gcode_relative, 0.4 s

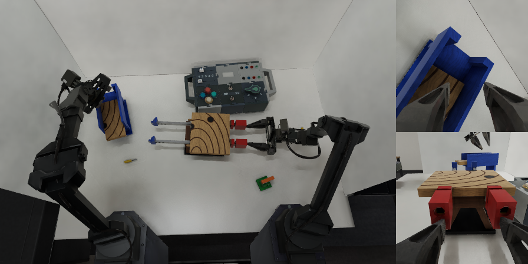R 352 -180 94, 8 100 -1, 100 -8 1, 66. L 512 381 180, 53 -1 -85, 65 -64 41, 39. Camera -20 32 1017, 39 -1 -92, -4 -100 -1

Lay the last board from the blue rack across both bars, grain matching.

T1 G91 G1 X0.0 Y0.0 Z0.0 A0.0 B0.0 C0.0 S66.9
T2 G91 G1 X-16.6 Y-4.1 Z-0.1 A-6.8 B-7.1 C13.2 S39.7
